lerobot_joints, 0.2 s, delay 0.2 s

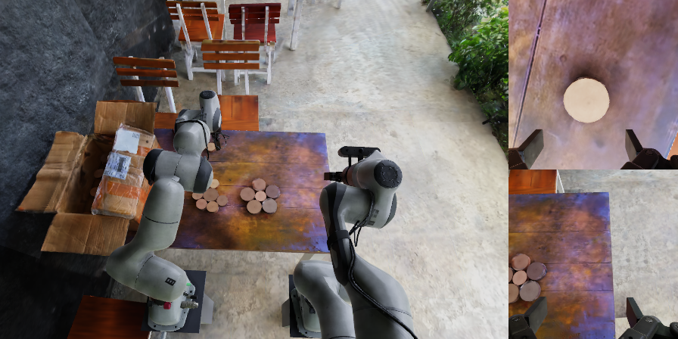R joints -6 -63 -6 -163 -1 126 -9, 350 -345 385, 46 -1 -89, 0 -100 1, 87. L joints -19 52 14 -78 -16 128 -108, 723 184 42, 0 0 -100, 95 31 0, 88. Camera -149 -35 1277, 50 1 -86, 4 -100 1
{"right_j1.pos": -5.8, "right_j2.pos": -62.9, "right_j3.pos": -5.9, "right_j4.pos": -162.6, "right_j5.pos": -1.4, "right_j6.pos": 126.0, "right_j7.pos": -9.2, "right_grip.pos": 100, "left_j1.pos": -18.8, "left_j2.pos": 51.8, "left_j3.pos": 14.3, "left_j4.pos": -77.8, "left_j5.pos": -15.5, "left_j6.pos": 127.9, "left_j7.pos": -108.1, "left_grip.pos": 100}

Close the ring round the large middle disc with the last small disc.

{"right_j1.pos": -5.8, "right_j2.pos": -62.9, "right_j3.pos": -5.9, "right_j4.pos": -162.6, "right_j5.pos": -1.4, "right_j6.pos": 126.0, "right_j7.pos": -9.2, "right_grip.pos": 100, "left_j1.pos": -18.0, "left_j2.pos": 51.5, "left_j3.pos": 14.2, "left_j4.pos": -79.8, "left_j5.pos": -15.5, "left_j6.pos": 129.8, "left_j7.pos": -106.7, "left_grip.pos": 100}
